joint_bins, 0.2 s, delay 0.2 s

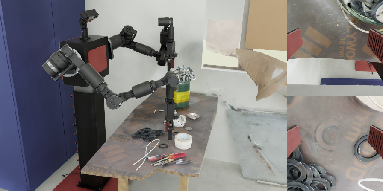R joints -42 87 95 -69 15 111 1, 541 -164 30, 0 0 -100, 40 -92 0, 86. L joints 36 53 -90 -111 -79 143 -68, 373 472 247, 1 2 -100, 1 -100 -2, 86. Camera 939 -1676 849, -32 88 -34, 94 34 0

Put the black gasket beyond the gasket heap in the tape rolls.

118 108 128 110 149 138 100 255 128 128 128 128 128 128 128 255
